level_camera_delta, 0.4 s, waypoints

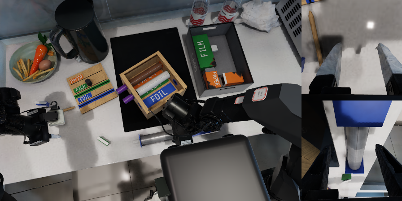R 76 682 91, -31 95 -5, 19 1 -98, 53. L -323 659 102, 26 96 7, 27 -1 -96, 43. Camera 743, 0 96 29, 100 0 0

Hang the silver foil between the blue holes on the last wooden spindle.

R501501499500500500499 L338530531491493531501
